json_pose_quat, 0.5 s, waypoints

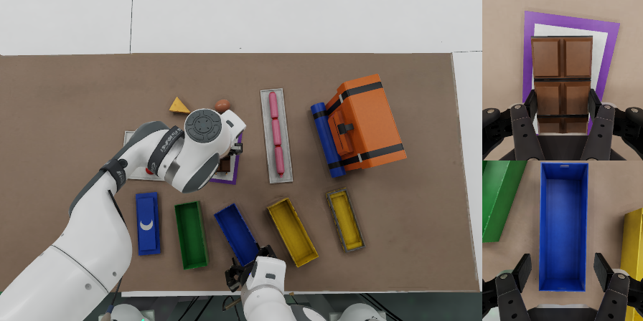R 280 -17 94, 30 17 -94, 50 -87 0, 75. L 579 60 43, 0 -1 -100, -2 -100 1, 58. Camera 450 -11 870, 12 1 -99, -1 -100 -1
{"right": {"position": [0.280, -0.017, 0.094], "rotation": [0.046, -0.951, -0.256, -0.169], "gripper": 0.075}, "left": {"position": [0.579, 0.060, 0.043], "rotation": [0.006, 1.000, -0.008, 0.000], "gripper": 0.058}}

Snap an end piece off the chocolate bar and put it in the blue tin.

{"right": {"position": [0.292, -0.019, 0.099], "rotation": [0.051, -0.947, -0.264, -0.174], "gripper": 0.076}, "left": {"position": [0.581, 0.053, 0.081], "rotation": [0.002, 0.974, 0.225, -0.002], "gripper": 0.018}}
